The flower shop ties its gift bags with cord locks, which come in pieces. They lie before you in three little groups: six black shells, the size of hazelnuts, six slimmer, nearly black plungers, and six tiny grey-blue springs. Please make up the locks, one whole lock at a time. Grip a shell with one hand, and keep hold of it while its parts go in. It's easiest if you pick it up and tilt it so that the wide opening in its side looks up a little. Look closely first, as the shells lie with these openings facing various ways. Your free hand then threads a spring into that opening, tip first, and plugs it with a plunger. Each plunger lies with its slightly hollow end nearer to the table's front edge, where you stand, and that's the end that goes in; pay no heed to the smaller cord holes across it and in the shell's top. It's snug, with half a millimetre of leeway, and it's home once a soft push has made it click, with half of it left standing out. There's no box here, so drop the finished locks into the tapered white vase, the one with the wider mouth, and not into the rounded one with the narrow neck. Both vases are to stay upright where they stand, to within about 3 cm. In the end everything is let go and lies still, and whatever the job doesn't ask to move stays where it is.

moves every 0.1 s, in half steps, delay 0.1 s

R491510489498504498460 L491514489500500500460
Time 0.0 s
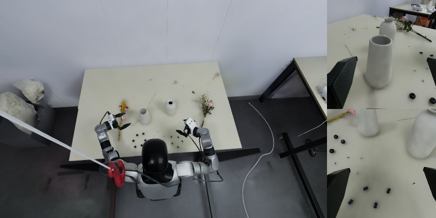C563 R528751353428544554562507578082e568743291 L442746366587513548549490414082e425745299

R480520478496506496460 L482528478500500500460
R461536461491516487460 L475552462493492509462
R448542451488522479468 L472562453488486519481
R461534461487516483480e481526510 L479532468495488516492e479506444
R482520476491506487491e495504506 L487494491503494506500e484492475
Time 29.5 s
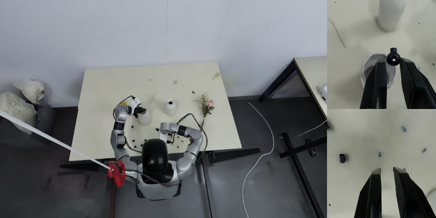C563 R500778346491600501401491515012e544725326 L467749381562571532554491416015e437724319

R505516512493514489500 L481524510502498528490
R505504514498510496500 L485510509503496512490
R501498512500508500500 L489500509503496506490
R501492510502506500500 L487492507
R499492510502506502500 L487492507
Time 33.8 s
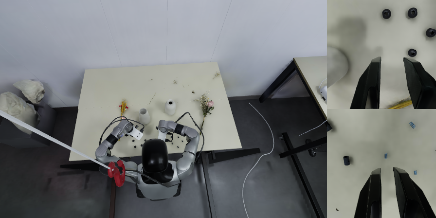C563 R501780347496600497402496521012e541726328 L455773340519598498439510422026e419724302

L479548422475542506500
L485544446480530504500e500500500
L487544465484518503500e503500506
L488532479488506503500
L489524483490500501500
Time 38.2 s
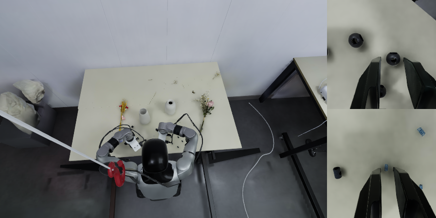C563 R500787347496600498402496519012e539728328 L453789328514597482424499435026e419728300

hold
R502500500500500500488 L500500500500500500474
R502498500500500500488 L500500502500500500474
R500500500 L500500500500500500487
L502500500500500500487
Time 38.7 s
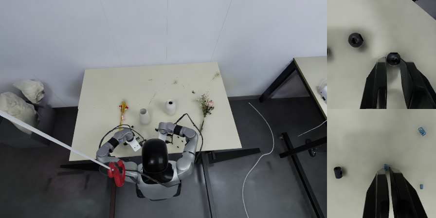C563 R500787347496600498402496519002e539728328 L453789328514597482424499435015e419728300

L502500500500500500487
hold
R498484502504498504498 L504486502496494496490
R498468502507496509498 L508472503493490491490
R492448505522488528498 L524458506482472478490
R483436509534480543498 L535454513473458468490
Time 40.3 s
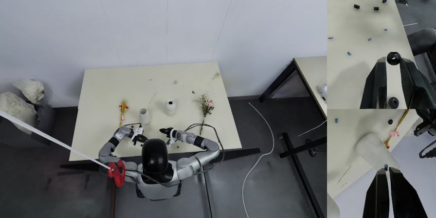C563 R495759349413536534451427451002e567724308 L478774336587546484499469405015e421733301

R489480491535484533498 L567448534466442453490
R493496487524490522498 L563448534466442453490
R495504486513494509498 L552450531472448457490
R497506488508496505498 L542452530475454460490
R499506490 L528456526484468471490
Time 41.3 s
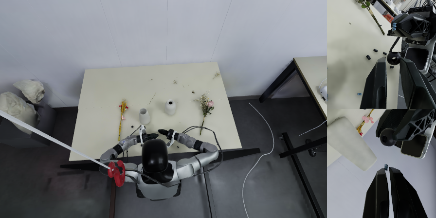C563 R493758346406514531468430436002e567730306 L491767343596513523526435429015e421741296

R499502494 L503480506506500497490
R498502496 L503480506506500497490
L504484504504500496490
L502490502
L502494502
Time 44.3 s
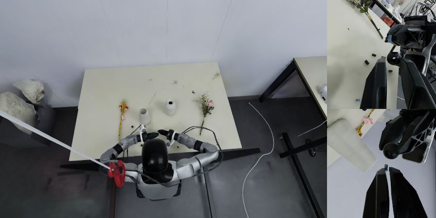C563 R493758346406514531468430436002e567731305 L492764344597510523525436427015e421741296

R507500487
R503504490
R499508492
R499510492
R499510492
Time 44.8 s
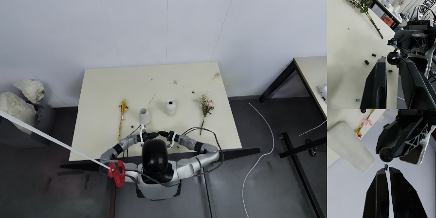C563 R493759343406514531469430436002e568730304 L492764344597510523525436427015e421741296

R499510492
R500506496
R500504498
hold
hold
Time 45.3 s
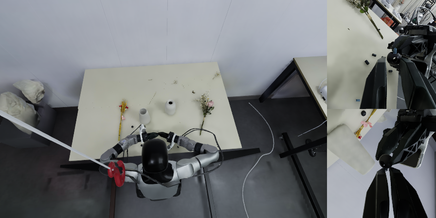C563 R493760342406514531468430436002e568731304 L492764344597510523525436427015e421741296

hold
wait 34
R500500500500500500514
R500500500500500500507
hold
hold
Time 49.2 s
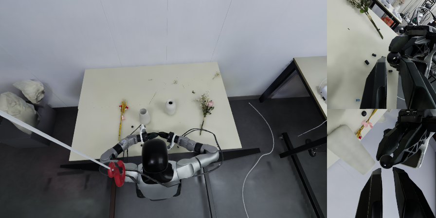C563 R493760342406514531468430436009e568731304 L492764344597511523525436427015e421741296

hold
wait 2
R504496500
R508492503
R516488505499498494506
R517486508495498488506
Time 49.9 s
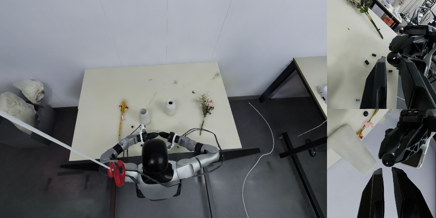C563 R495760342406516531467431436009e568730304 L492764344597511523525436427015e421741296

R525492508489494469500
R532504507482492454500
R544520504477490440500
R550532500474490433500
R560540501474490429500
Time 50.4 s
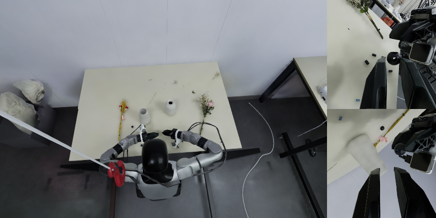C563 R503760345417551522448440439014e568719305 L492764344597511523525436427015e421741296

R564542500474490429500
R566544502474492429500
R566546500472492429500
R566546500472492429500
R568546500474494429500
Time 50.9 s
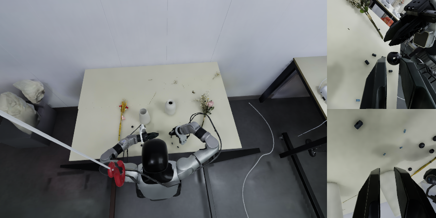C563 R514768345454589503428464441014e561714314 L492764344597511523525436427015e421741296

R564544502476494430500
R558540501478494432500
R546532502481494442500
R540526501484496448500
R528524504491500465500
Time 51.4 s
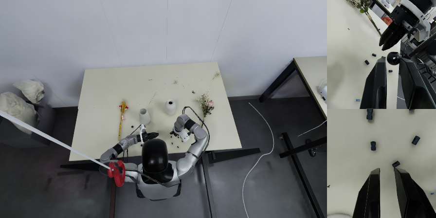C563 R524777345499599487422491438014e549715325 L492764344597511523525436427015e421741296

R518524504494502477500
R511512507499502490500
R505506506e490492503
R503498506e496486502
R501496506
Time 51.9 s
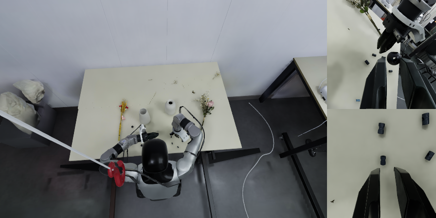C563 R526781345509598484421497438014e543716327 L492764344597510523525436427015e421741296

R497496506
R495494506
R497496506
R500498504
hold
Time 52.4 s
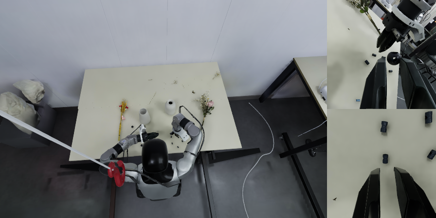C563 R526780346509598484422498438014e543715327 L492764344597510523525436427015e421741296

hold
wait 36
R500504500
R500510500
R500518500
R502526500
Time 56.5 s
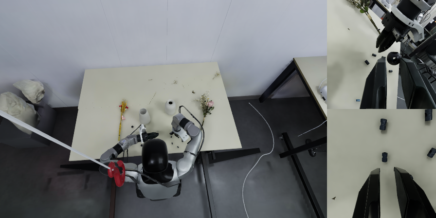C563 R525781346508598484422497438014e543716327 L492764344597510524525436427015e421741296

R504526500
R506526503
R506522503e496500502
R506518503e494496501
R508512501
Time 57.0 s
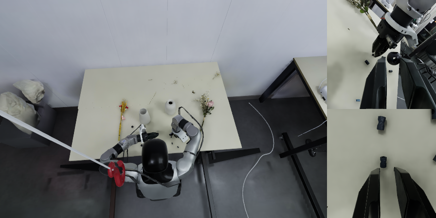C563 R525786346509598485422498438014e542718328 L492764344597510524525436427015e421741296

R504506496
hold
hold
hold
hold
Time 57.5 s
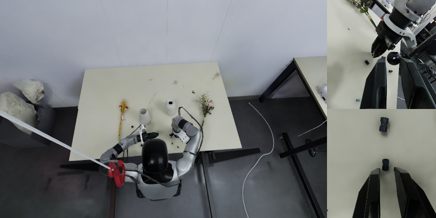C563 R526787346509598485422497438014e541717328 L492764344597510524525436427015e421741296

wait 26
R500500500500502502486
R500500500500502502486
R498500500500500502494
R496502500500500500494
R498502500500500500494
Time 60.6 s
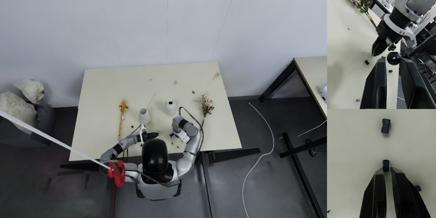C563 R526787346508598485421497438006e542717328 L492764344597510524525436427015e421741296

R496486500502500504494
R494472501501502508494
R480456502506504529494
R468450503510504545494
R453442504515506560494
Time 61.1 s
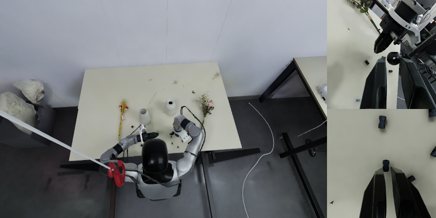C563 R525780347494599488419488442006e547714325 L492764344597510524525436427015e421741296

R439438509519504562494
R429438508518504566494
R425438508518504566494
R423438507520506568494
R423436507520506568494
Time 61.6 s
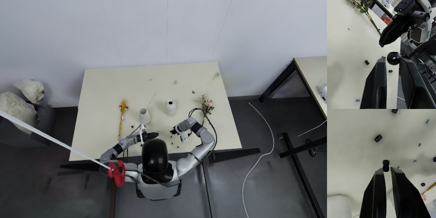C563 R515770348455589500426463444006e559712317 L492764344597510524525436427015e421741296

R421434507520506570494
R423434507520506572494
R429438506520508572494
R433442504522508570494
R446450501521508562494
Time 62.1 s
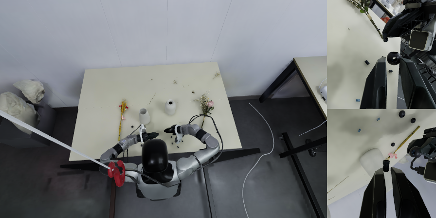C563 R500760348416552515450436442006e565716310 L492764344597510524525436427015e421741296

R456460500519508556494
R468476493515504539494
R477488490512502525494
R487496489509500513494
R491500487503498506494
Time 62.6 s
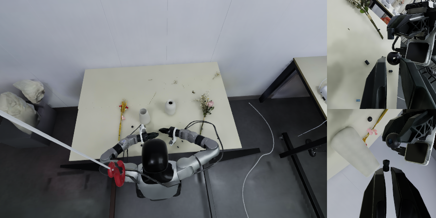C563 R495757347406527522465430438006e566722309 L492764344597510524525436427015e421741296

R495502490
R495502490
R495502492
R495502492
R497502492
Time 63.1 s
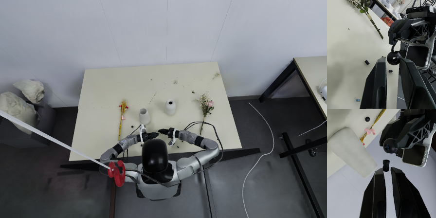C563 R494757346406526522466430437006e566723309 L492764344597510524525436427015e421741296

R497504492
R497502494
R496502496
R496500496
R498500496
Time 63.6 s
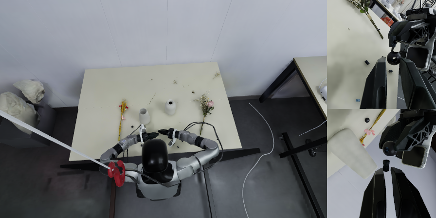C563 R494758345406526522466430437006e566723309 L492764344597510524525436427015e421741296

R498500496
hold
hold
hold
hold
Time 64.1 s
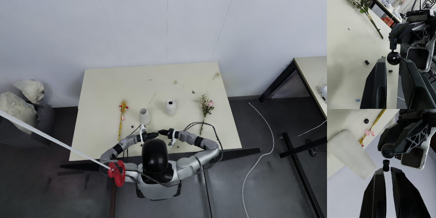C563 R494758345406525521467430437006e566723309 L492764344597510524525436427015e421741296

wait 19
R498498498
R496498498
R496500496
R496502498
R498504496
R498504496
R498504496
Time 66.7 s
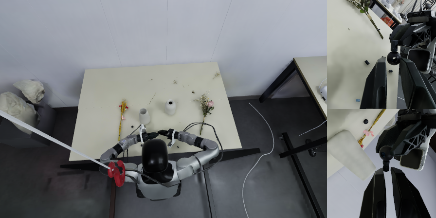C563 R493758344406525522467430437006e566723309 L492764344597510524525436427015e421741296

R498502498
R498504496
R498504496
R498504496
R498504496
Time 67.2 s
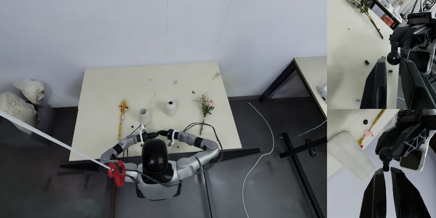C563 R493759344406525522467430437006e566724308 L492764344597510524525436427015e421741296

R500504498
R500504498
R500502498
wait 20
R500502498
R498504498
R498504496
R498504496
R499506494
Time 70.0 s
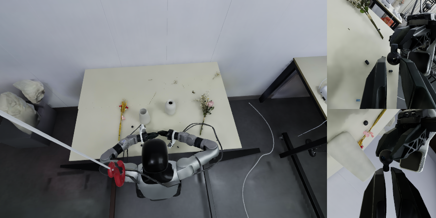C563 R493759343406525522467430437006e566724308 L492764344597511524525436427015e421741296

R499506494
R498504496
hold
hold
hold
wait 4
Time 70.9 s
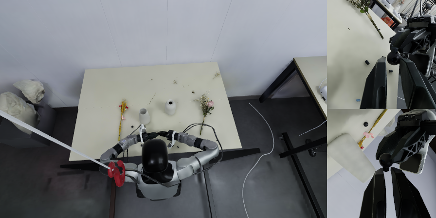C563 R493760343406525522467430437006e566724308 L492764344597511524525436427015e421741296

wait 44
R500500500500500500514
R500500500500500500506
hold
R500496502
R502498502
hold
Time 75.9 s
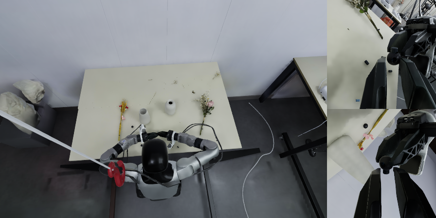C563 R493760342406525521467430437012e566724308 L492764344597510524525436427015e421740296

hold
R504496504
R505492506
R509488509
R513482511
R517482514499504494500
R517484512495506488500
R514498501487508469500 L491488511
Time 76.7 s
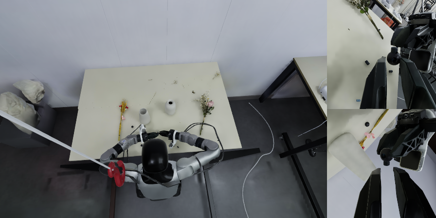C563 R495758343407528521465430438012e567722307 L492764344597510524525436427015e421740297

R511510489478510454500 L482476525
R512526477471514439500 L461456555502500504490
R513540469465516435500 L445442578501498506490
R511548461464516433500 L432438592504498518490
R510552459464516433500 L427446598505496531490
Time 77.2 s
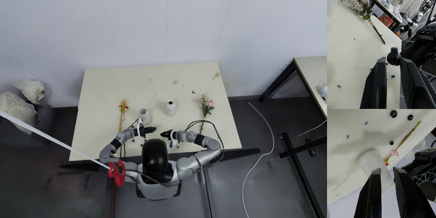C563 R497761341427565521434442452012e565715310 L487756353597513522525438425015e421734301

R514554459466516433500 L425460596510496545490e528446553
R515556461466518433500 L426478590509496553490e539446556
R517552467467518435500 L429494582511496561490
R516550473469520435500 L429492582516494566490
R517544483475520444500e430524542 L434524563514494573490
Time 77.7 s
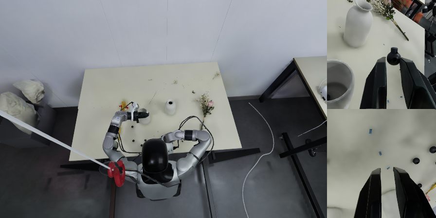C563 R497773331473596505408476469012e552717322 L474744374586544524542463417015e430721314

R515538489480518450500e437524531 L439532553514494575490
R512530497487514467500 L451534538514496569490
R506528501492510481500 L459532529515496563490
R506516505497506492500 L466536517510496545490
R504508504 L479536508505498531490
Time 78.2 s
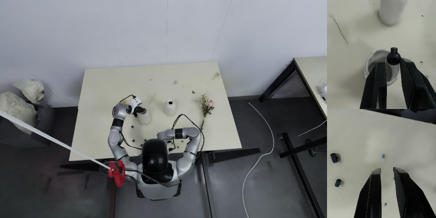C563 R499780329496600496403496478012e542721328 L465749382559574531553494415015e437714319

R501500506 L485524507503496516490
R500498504 L488514503501498510490
R500498504 L488508501499498506490
R500498504 L488506501499498506490
R500498504 L488506501
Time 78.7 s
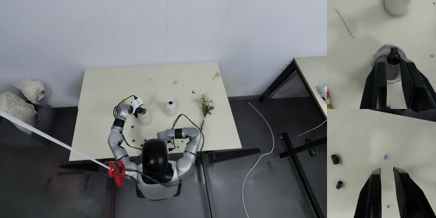C563 R499780329497600496402496479012e542721328 L465751382555577533553498415015e437714319

L488506503
L490502503
L494500501
hold
hold
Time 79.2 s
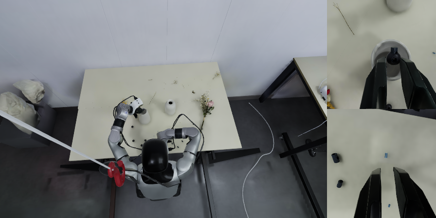C563 R499780330497600496402496479012e542721328 L464752382553578533554498416015e437714319

hold
hold
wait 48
L500500500500500500514
L500500500500500500512
L500500500500500500510
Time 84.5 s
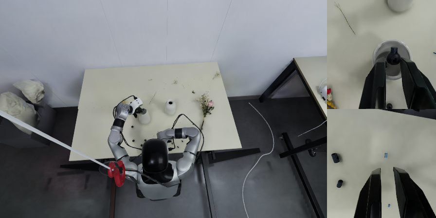C563 R499780330497600496402496479012e542721328 L463752383553578533554499416025e437714319

hold
hold
hold
L501488494502506502500
L501476488502510502500
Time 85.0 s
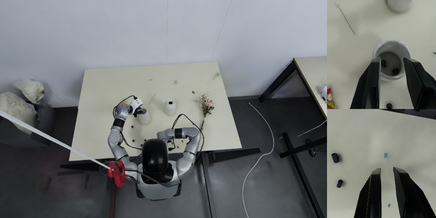C563 R499780330497600496402496479012e542721328 L463751383553578533554499416025e436714319

L502474472507534509500
L504482458513554517500
L503492446516570521500
L505496438518576524500
L506504434518580524500
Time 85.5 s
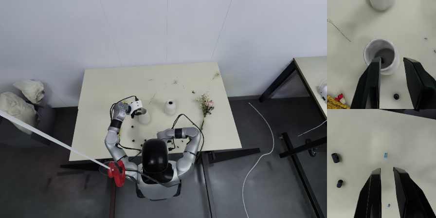C563 R499780330497600496402496479012e542721328 L464746375555581521520511403025e433712316

L506508432520580524500
L504516432518580524500
L502522432518580524500
L502530434518580524500
L500532434518580524500
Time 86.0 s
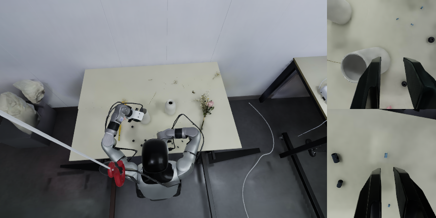C563 R499780330497600496402496479012e542721328 L466748361546589504461524411025e429712313

L500538436516578521500
L497540438516578521500
L497546440516578521500
L495550441518578522500
L495556443516576521500e498498498
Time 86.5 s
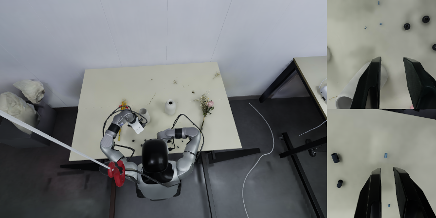C563 R499780330497600496402496479012e542721328 L467756347529595495416523451025e427713312

L493560445516576521500e498498498
L491566445514576523500
L491570447514574521500
L492570453514572521500
L496566457516572519500
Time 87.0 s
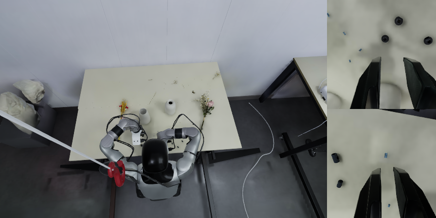C563 R499780330497600496402496479012e542721328 L465770335509599496401509505025e427715312

L501554470517564515500
L504546478515556511500
L505540488509536507500
L505540492506520501500
L506524497504506498500
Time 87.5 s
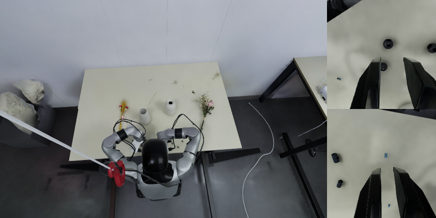C563 R499780330497600496402496479012e542721328 L463781329498600502408498539025e427720312

L508510499
L512500501
L510498499
L510498499
L508498499
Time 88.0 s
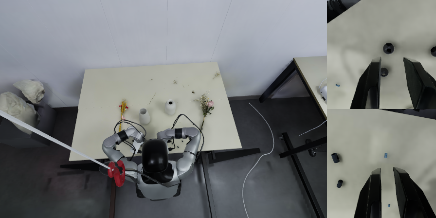C563 R499780330497600496402496479012e542721328 L464783329498600503408497540025e427722312

L506500499
L504500498
hold
hold
hold
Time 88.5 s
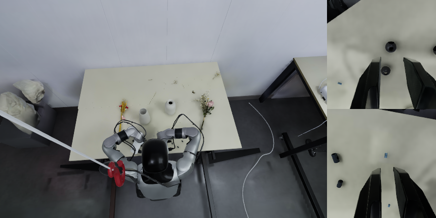C563 R499780330497600496402496479012e542721328 L464783329500600503408498540025e427722312

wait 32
R500506500 L500506500
R500512500 L500512500
R500520500500504500500 L498518500
R500526498 L500522502
R500528500 L500524504
R500526500502504500500 L499522506502500498500
